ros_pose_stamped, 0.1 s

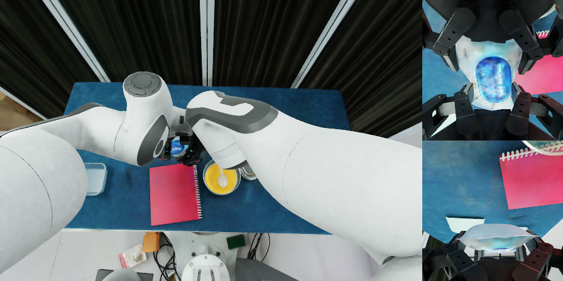R 449 114 144, -1 69 -72, -100 -1 0, 85. L 442 149 155, 0 0 -100, -100 -6 0, 51. Camera 192 13 832, 38 0 -92, 8 -100 3
right_pose: {position: {x: 0.4488, y: 0.1136, z: 0.1439}, orientation: {x: -0.659, y: 0.653, z: 0.266, w: 0.262}}
right_gripper: {position: 0.0848}
left_pose: {position: {x: 0.4416, y: 0.1489, z: 0.1551}, orientation: {x: 0.727, y: -0.686, z: 0.001, w: 0.000}}
left_gripper: {position: 0.0515}

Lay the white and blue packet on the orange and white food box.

right_pose: {position: {x: 0.4497, y: 0.1130, z: 0.1469}, orientation: {x: -0.658, y: 0.653, z: 0.266, w: 0.263}}
right_gripper: {position: 0.0850}
left_pose: {position: {x: 0.4414, y: 0.1489, z: 0.1551}, orientation: {x: 0.727, y: -0.686, z: 0.001, w: 0.001}}
left_gripper: {position: 0.0360}
